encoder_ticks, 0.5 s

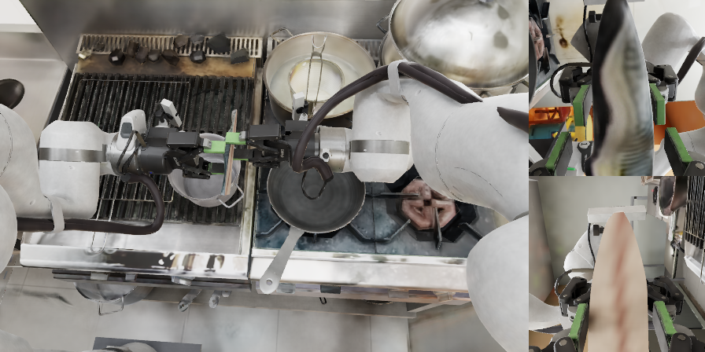R joints 18 13 2 -136 107 100 -60, 437 103 286, 0 100 0, 2 0 -100, 56. L joints 0 8 11 -144 -81 84 65, 410 110 284, 0 -100 -1, 0 -1 100, 80. Camera 71 -7 928, 43 6 -90, 7 -100 -3
2252,2199,2066,501,3262,3186,1364,56,2047,2142,2173,406,1127,3003,2787,80

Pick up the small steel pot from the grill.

2252,2199,2065,502,3262,3186,1364,55,2073,2152,2211,425,1183,2977,2787,43
